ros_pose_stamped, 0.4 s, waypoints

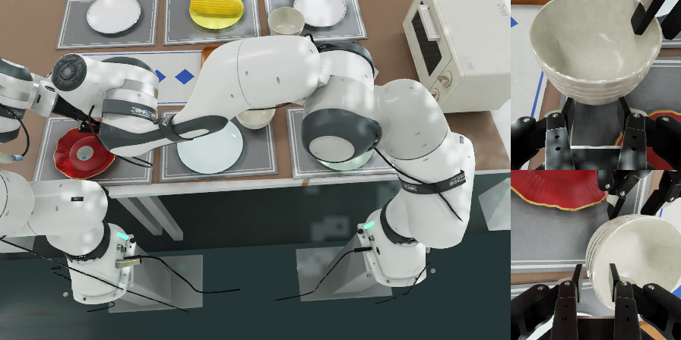R 268 293 96, 26 2 -97, 96 8 26, 31. L 323 358 44, 0 -74 -67, -100 0 0, 47. Camera -257 -12 931, 41 -2 -91, -5 -100 0
right_pose: {position: {x: 0.2678, y: 0.2929, z: 0.0960}, orientation: {x: 0.671, y: 0.730, z: 0.094, w: 0.090}}
right_gripper: {position: 0.0309}
left_pose: {position: {x: 0.3233, y: 0.3577, z: 0.0436}, orientation: {x: 0.646, y: -0.645, z: 0.287, w: 0.289}}
left_gripper: {position: 0.0473}

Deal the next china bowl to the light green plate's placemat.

right_pose: {position: {x: 0.2663, y: 0.2925, z: 0.0985}, orientation: {x: 0.672, y: 0.729, z: 0.094, w: 0.090}}
right_gripper: {position: 0.0003}
left_pose: {position: {x: 0.3243, y: 0.3554, z: 0.0427}, orientation: {x: 0.647, y: -0.645, z: 0.287, w: 0.289}}
left_gripper: {position: 0.0469}
